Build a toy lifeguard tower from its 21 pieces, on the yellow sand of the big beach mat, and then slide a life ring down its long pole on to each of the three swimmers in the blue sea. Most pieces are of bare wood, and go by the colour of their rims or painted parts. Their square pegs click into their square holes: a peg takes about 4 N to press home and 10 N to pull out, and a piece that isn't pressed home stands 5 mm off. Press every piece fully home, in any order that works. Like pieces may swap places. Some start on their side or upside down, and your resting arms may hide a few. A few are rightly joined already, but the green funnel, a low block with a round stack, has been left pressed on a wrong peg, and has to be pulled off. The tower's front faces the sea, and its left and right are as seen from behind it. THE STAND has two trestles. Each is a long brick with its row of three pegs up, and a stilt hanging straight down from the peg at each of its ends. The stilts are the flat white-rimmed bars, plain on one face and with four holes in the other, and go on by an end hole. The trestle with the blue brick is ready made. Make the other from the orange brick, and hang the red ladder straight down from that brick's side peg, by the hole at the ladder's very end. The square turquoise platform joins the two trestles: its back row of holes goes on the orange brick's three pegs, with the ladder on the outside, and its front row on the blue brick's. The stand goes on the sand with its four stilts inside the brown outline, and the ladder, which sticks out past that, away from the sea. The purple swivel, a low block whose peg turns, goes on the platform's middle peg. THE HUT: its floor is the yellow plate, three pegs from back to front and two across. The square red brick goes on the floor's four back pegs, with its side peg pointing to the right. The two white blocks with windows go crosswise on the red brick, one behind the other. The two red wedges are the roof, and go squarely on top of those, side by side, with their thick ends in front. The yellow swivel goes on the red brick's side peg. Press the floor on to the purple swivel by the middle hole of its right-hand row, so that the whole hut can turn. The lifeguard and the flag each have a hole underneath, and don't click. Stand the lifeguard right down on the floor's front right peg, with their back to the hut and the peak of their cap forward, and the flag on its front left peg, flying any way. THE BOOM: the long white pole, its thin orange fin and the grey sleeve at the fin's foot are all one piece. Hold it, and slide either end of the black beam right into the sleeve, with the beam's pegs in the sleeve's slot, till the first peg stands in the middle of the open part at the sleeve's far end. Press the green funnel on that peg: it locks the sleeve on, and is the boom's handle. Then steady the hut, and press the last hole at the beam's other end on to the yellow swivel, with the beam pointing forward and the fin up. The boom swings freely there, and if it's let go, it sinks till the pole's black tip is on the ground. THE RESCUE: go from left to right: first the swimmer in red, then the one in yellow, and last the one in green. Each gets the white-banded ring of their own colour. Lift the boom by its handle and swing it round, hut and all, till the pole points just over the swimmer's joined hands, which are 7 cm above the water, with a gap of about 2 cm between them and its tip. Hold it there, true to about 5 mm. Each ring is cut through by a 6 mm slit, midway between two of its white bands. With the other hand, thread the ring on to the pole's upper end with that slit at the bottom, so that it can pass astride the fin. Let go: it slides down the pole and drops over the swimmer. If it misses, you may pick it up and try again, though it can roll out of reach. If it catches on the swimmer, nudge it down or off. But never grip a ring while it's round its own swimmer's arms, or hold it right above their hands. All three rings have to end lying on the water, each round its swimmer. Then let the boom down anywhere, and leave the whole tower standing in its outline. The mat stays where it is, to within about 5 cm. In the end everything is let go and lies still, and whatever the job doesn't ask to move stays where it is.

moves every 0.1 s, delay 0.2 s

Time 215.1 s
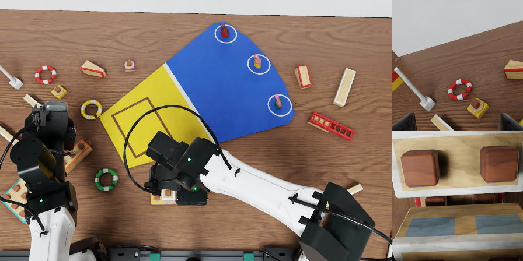C569 R500705293493600502499498600063 L419677333473523594590541516048

R494494499500499503490
R494494499500499503490
R495495499
R496496500
R497497500
R498497500
R498497500
R499497500
R499497500
R499497500
R498500500500500499490
R497502500500500498490
R496504500499500496490
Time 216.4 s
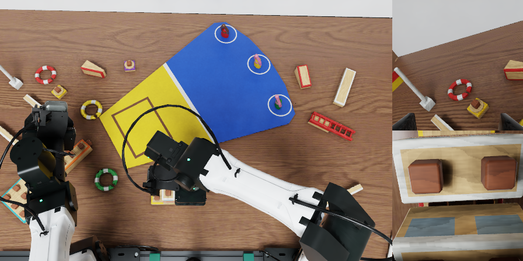C569 R499705293491600501499498600063 L419677333473523594590541516048

R499507499499501495490
R500507499499501496490
R501504500500501497490
R502502501
R502502501
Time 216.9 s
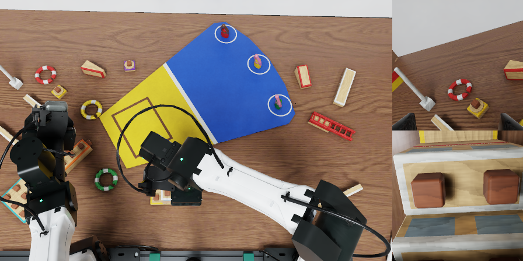C569 R497705292493600500498499600063 L419677333473523594590541516048

R502502501
R502503501
R502503501
R502503501
R503503501
R502503501
R502503501
R503502501
R503502501
R503502501
